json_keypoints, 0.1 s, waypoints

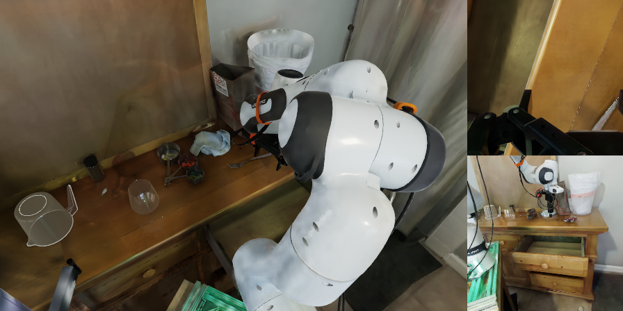R 488 192 75, -7 10 -99, 25 97 8, 87. Camera -198 -13 860, 62 30 -73, 42 -91 -1
{"arm": {"points": [497.1, 179.5, 194.5, 474.9, 140.2, 71.0, 501.6, 243.9, 79.9]}}

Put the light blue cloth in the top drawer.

{"arm": {"points": [509.5, 215.1, 197.7, 482.8, 177.9, 74.4, 517.3, 279.6, 83.3]}}
